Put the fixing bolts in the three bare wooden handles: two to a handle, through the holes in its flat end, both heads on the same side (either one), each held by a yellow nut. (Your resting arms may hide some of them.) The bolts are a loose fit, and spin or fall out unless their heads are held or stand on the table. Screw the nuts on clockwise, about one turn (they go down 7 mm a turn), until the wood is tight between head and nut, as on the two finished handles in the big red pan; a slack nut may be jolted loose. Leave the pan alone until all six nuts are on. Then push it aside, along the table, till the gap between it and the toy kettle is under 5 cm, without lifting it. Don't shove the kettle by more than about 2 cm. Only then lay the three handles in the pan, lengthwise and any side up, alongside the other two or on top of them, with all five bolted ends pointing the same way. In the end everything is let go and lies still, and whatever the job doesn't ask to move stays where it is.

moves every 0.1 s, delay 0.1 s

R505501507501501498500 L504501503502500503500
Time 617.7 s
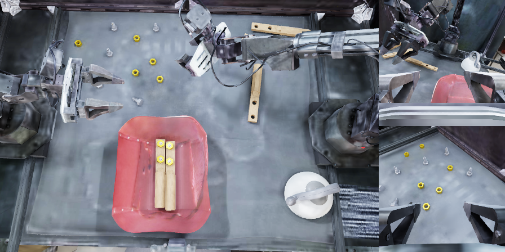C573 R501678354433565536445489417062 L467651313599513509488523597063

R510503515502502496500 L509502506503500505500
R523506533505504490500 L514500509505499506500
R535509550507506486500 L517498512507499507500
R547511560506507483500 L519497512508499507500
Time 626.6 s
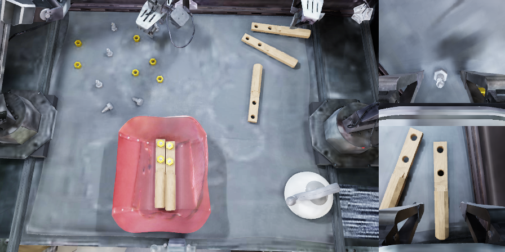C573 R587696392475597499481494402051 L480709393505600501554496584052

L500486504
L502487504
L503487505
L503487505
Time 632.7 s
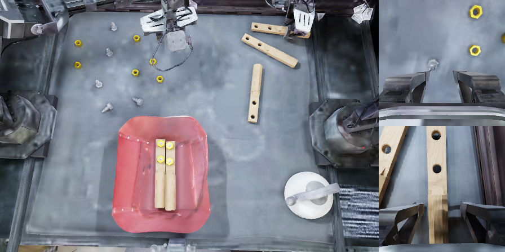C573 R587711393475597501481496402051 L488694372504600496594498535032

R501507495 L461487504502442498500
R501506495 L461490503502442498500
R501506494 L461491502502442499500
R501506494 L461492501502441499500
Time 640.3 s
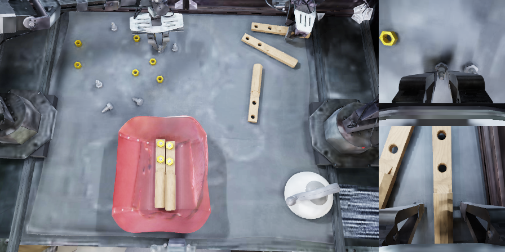C573 R587710391475597499481495402051 L484706379495600503400495492010

L500497501
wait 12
L501499500
hold
hold
hold
L502499501
hold
hold
hold
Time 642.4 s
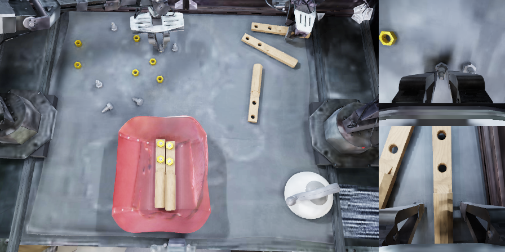C573 R587710391475597499481495402051 L485705379495600503400495492010

hold
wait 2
R500501500500500500460 L499501500500500500524
R500500501500500500460 L499501500500500500524
R500500501500500500462 L499501500500500500518
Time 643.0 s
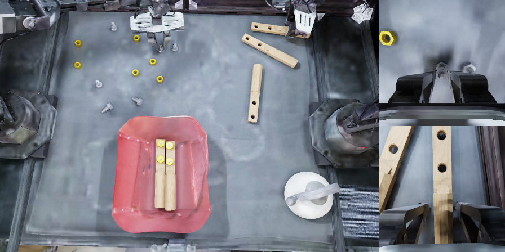C573 R587710391475597499481495402032 L485705379495600503400495492022

R500501500500500500475
R500501500500500500475 L499492500
R500501500500500500475 L499484500
R500491500 L493465497500492500500
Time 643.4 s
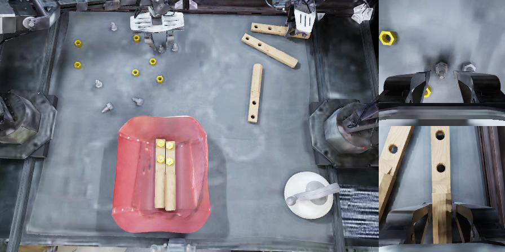C573 R587710391475597500481495402026 L484705379495600503400495492032

R499482500 L489449496500484499500
R498458501 L476460489500468499511
R496439503 L463480484500455500511
R471446501502495500490 L466503487499464501508
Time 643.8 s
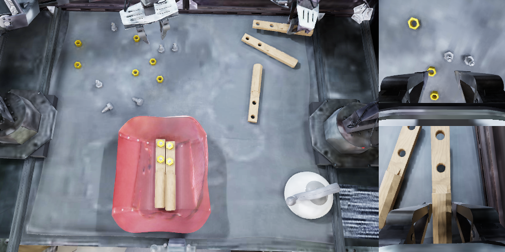C573 R587702390475597498480493402026 L479691376495600502407496465039

R446462497502492500490 L476515494499479501500
R425481492501489500490 L486515499499491501500
R419490491501488501490 L491510500499496501500
R419498492501489500490 L493505501
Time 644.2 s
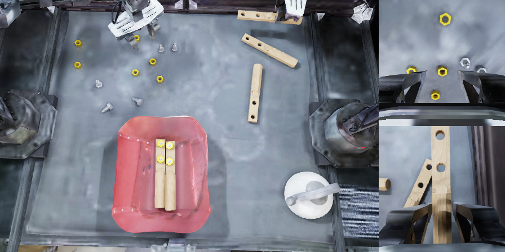C573 R569690389475597497489494401026 L472693374495600500418496443044

R420500492501489500490 L494504501
R422501493500489500490 L494504501
R425503493500490500490 L494504501
R448510496501494500490 L496503502
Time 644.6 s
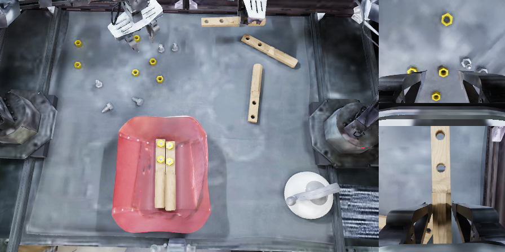C573 R539690386476597493503494400026 L471694374495600500419496442044

R470517499501496500490 L498502501
R488512503
R495505505 L499502499
R496500505
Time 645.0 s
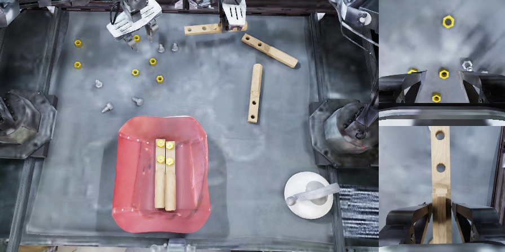C573 R532695385477597492506493400026 L471694374495600499419495441044

R497499505
R497499505
R497498504
R498499503
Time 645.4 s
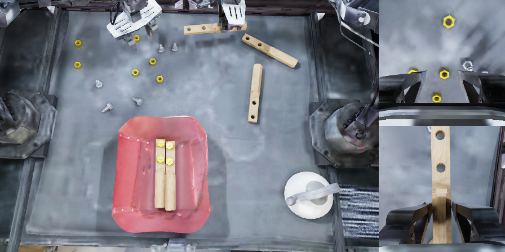C573 R531695385477597493506494400026 L471694374495600499419495441044

R499499502
hold
hold
hold
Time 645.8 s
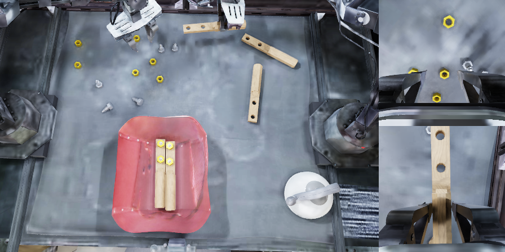C573 R531694386476597493506495400026 L471694374495600499419495441044

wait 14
R493501498
R486502495
R476504491 L504501496
R469504488 L509503491
R466505486 L517510483
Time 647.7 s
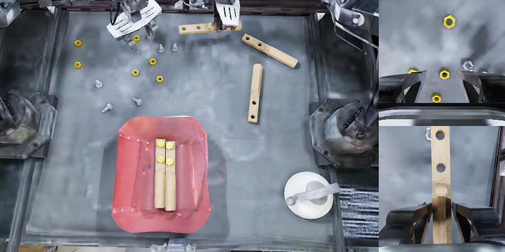C573 R526695385476597493505494400026 L471694374494600499420495440044

R465505486 L524515477
R465504487 L519526482
R466504487500500501490 L511533490
R474507490 L503530497
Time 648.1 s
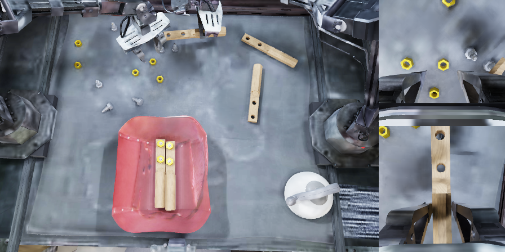C573 R514697381476597493506494400026 L476701368494600499420495441044

R482511493 L502522498
R487509495 L502512499
R489507493 L503505499
R490502492 L503501499
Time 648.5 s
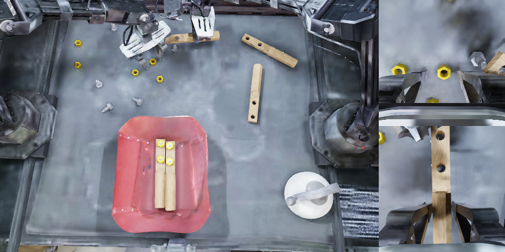C573 R511701381477597493504494400026 L476709368494600499420494441044

R492501491 L503499499
R494500491 L502499499
R495500491 L502499499
R496500493 L502499499
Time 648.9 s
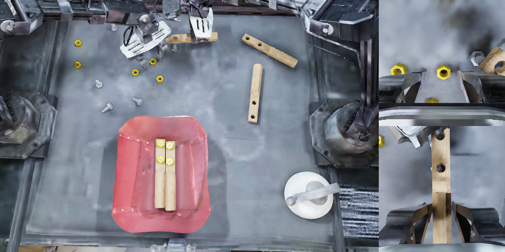C573 R510702381476597494504495400026 L476709368494600499420495441044

R497500494
R497499495
R498499497
R499499497 L500499502
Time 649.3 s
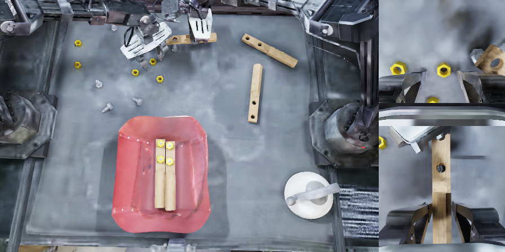C573 R509702380475597494505495400026 L477709367494600499419495441044

R499500497
R499500497
R499500497
R499499497
R499500498
R500500498 L500499502
R500500498
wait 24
L499500501501500500460
L499500501501500500460
R501499503 L499500500500500501471
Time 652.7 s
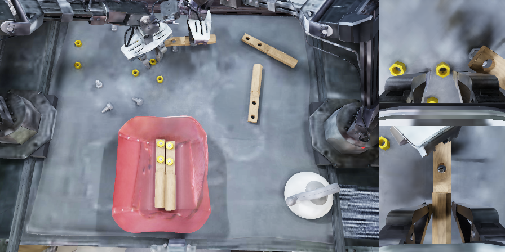C573 R508702379475597493506494400026 L477709367495600499419495441024

R503500505 L499500500500499501483
R503500505 L500500499500500500483
R503500506 L500501500500500500483
R503500506 L498496501
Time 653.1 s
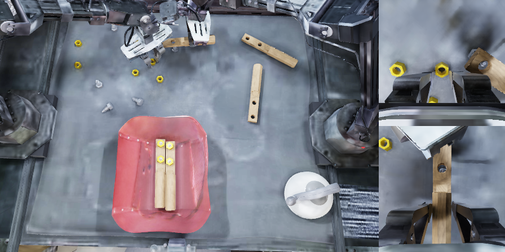C573 R508702378475597493507494400026 L477709367494600500419495441018

R502500505 L496490502
R503500504 L484484513
R502500504 L475479522500499500490
R502500504 L478475531500496500490
R502501504 L487473529499496500490
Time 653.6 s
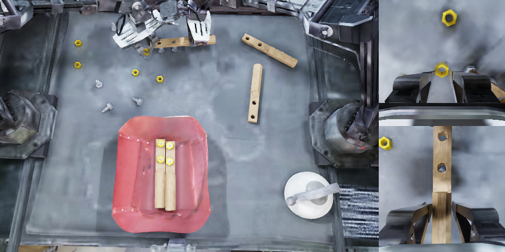C573 R508702378476597493506494400026 L471703376494600500421495438018

R501500504 L499477519499498499490
R501501503 L505482512500499499490
R502501503 L508489501
R501501502 L509494495
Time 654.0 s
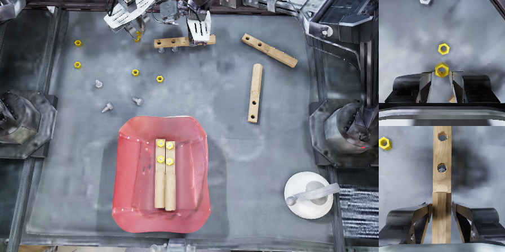C573 R508702378475597493506494400026 L466696386494600500426495433018

R501501502 L509498492499503499490
R502501502 L509499492499503499490
L509499492499503499490
L507499492
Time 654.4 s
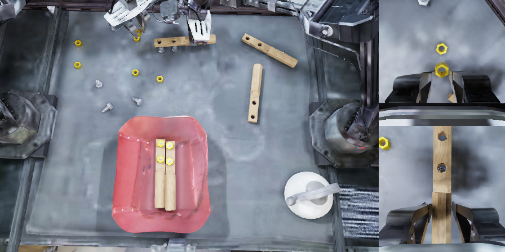C573 R508702379475597493506494400026 L467696386494600500425495433018

L506500493
L504500494
L501501497
L500501499
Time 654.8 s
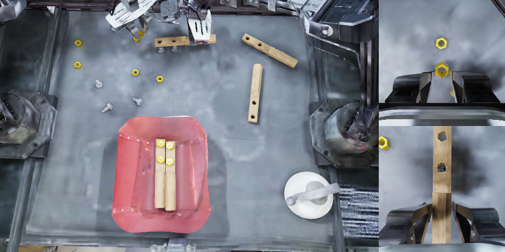C573 R508702379475597493506494400026 L469695384494600499424495435018

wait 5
R500502500
R501505499499500499490
R500506499
R501509499499500498490
R502511499
R502513498498500497490
R501513497498500497490
R501513498
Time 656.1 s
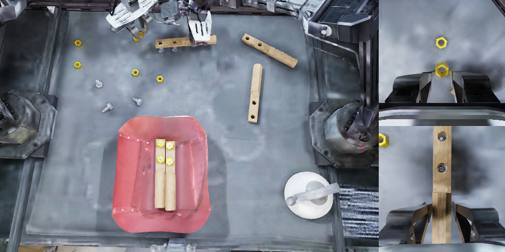C573 R509703379477597492506494400026 L469695384494600499424495435018

R500510499
R499508499
R499507499
R499506499
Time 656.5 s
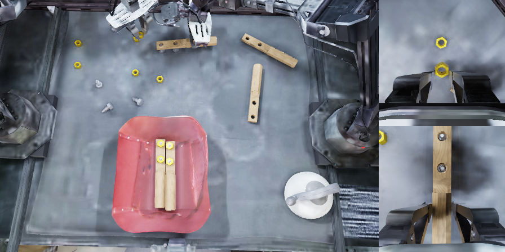C573 R510704379478597492506493400026 L469695384494600499424495435018

R499506499
R499506499
R499504499
R499502499
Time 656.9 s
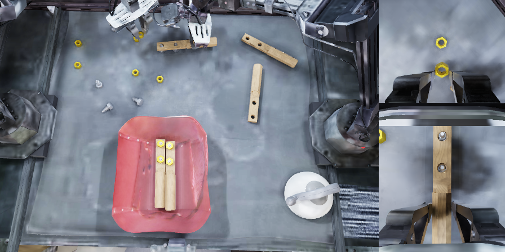C573 R510706379479597491505492400026 L469695384494600499424495435018

hold
hold
R499503500
R499506500500500502490
R499508500
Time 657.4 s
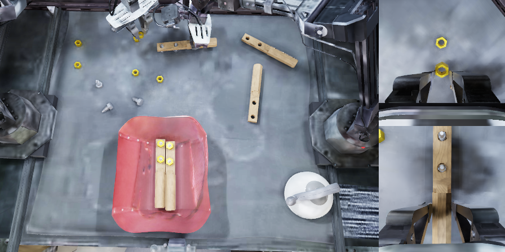C573 R509707379478597492505492400026 L469695384494600499424495435018

R500510498499500502490
R502509498
R503506498
R504504499500499500521
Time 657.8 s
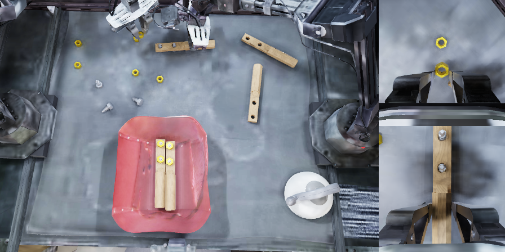C573 R508708379476597492505493400026 L469695384494600499424495435018

R504503499500499500521
R504502500500500500517
R504501500
R503500500
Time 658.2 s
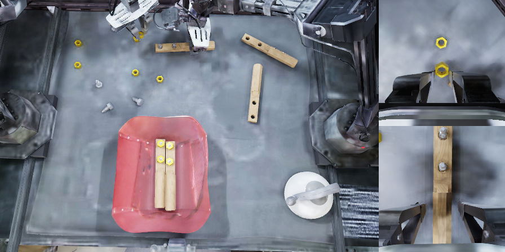C573 R509709378476597492505493400045 L469695384494600499424495435018

hold
R501498501
R500498501
R499497500
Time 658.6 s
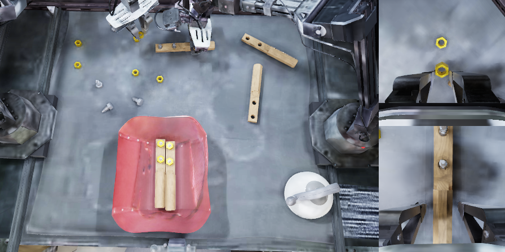C573 R509710378476597491505492400045 L469695384494600499424495435018

R503497500499500507500 L506497498
R507497500499500513500 L512494497
R513496504499501521500 L527491494
R516497504498502526500 L540489490
R517497504498504529500 L533498491
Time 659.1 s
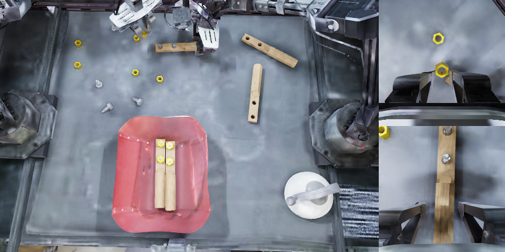C573 R512710378460591490510493401045 L473695383494600498424494435018

R518497503496505529500 L521507494
R518497502495505529500 L510506500
R518498500494505529500 L506502502
R515498500495505526500 L505498501
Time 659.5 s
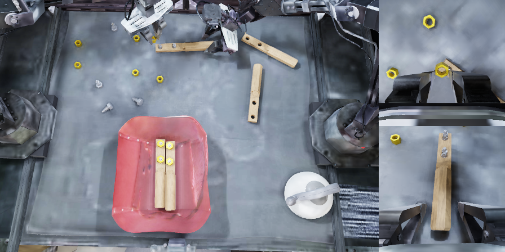C573 R518709379431572490511497401045 L478697380493600498423493436018

R512499499494504522500 L505496501
R506504496494502513494 L505496501
R502507495495501506494 L504497500
R500508495496500501500 L503498500
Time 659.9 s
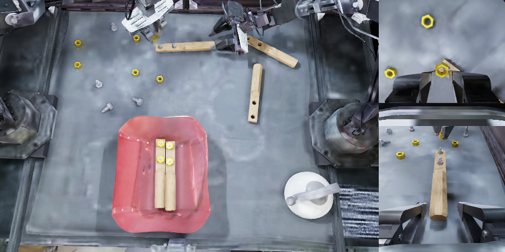C573 R522706380416553492508499400042 L479696381494600499424494436018

R500509494496500500500 L502499500
R500509493496499499500
R500510493497499499500
R500507495
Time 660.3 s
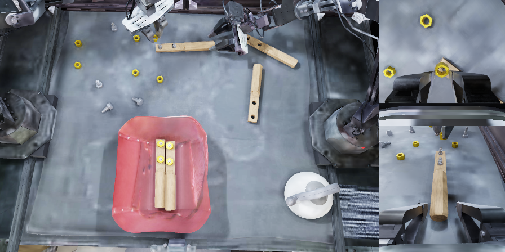C573 R522707380415553492508497400040 L479696381494600499424495435018

R500504497
R500502498
hold
hold
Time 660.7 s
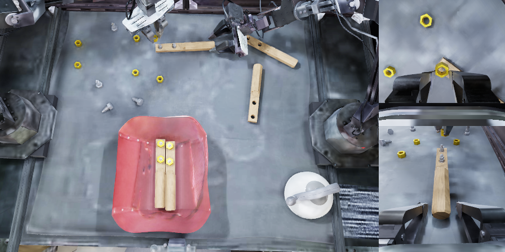C573 R522709379416553491508496400040 L480696381494600499424495435018

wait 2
L505501498501500500490
L512502495
L512506495501500499490
L509510495
L503507499
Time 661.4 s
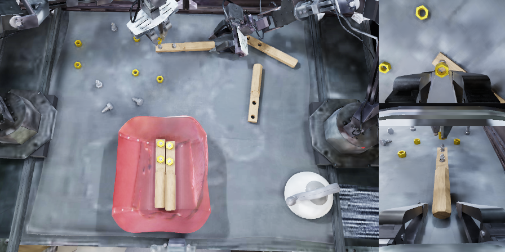C573 R522709379416553491508496400040 L483698379495600500424496435018

L500504500
L499502499
hold
hold
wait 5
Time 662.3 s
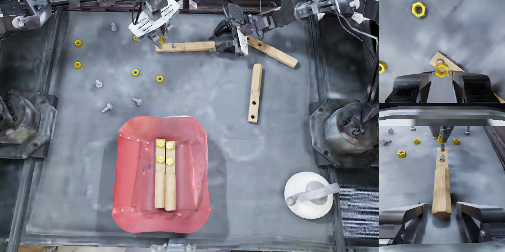C573 R522709379416553491508496400040 L484699379495600500424497435018

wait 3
L500502500
L499505499500500501490
L499507499499493501490
L498508500499485502490
L499508501499469502490
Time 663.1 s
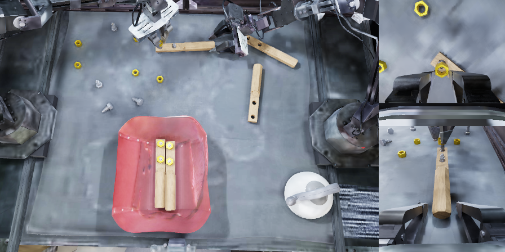C573 R522709379416553491508496400040 L483700379495600499430495429018

L500506501500456502490
L500504502500450501490
L500503502500449501490
L499505501500449502490
